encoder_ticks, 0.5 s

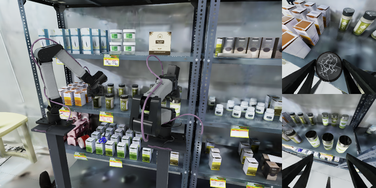R joints -11 15 22 -38 -21 -12, 206 -289 179, 86 20 -48, 22 -98 0, 80. L joints -37 86 37 -5 -44 -44, 327 213 98, 75 31 -58, 38 -92 1, 61. Camera -730 -366 477, 93 22 -31, 23 -97 0
1918,2215,2301,1613,1805,1915,80,1631,3025,2464,1992,1545,1543,61

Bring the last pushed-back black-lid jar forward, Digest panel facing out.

1918,2215,2301,1613,1805,1915,80,1586,2952,2504,1827,1501,1482,77
